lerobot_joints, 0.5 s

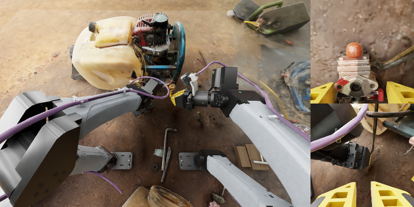R joints -2 69 42 -35 -57 -28, 253 -78 165, 28 83 -49, 75 -51 -43, 12. L joints -35 96 51 -39 -15 -67, 259 82 21, 24 16 -96, 54 -84 -1, 52. Camera 57 2 557, 39 0 -92, 1 -100 0
{"right_j1.pos": -1.6, "right_j2.pos": 69.3, "right_j3.pos": 42.5, "right_j4.pos": -35.2, "right_j5.pos": -56.6, "right_j6.pos": -27.8, "right_grip.pos": 13, "left_j1.pos": -35.0, "left_j2.pos": 95.6, "left_j3.pos": 50.6, "left_j4.pos": -39.0, "left_j5.pos": -15.4, "left_j6.pos": -66.6, "left_grip.pos": 56}

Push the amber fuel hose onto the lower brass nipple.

{"right_j1.pos": -1.6, "right_j2.pos": 69.3, "right_j3.pos": 42.5, "right_j4.pos": -35.2, "right_j5.pos": -56.6, "right_j6.pos": -27.8, "right_grip.pos": 11, "left_j1.pos": -35.1, "left_j2.pos": 95.7, "left_j3.pos": 50.3, "left_j4.pos": -39.1, "left_j5.pos": -15.6, "left_j6.pos": -66.7, "left_grip.pos": 72}
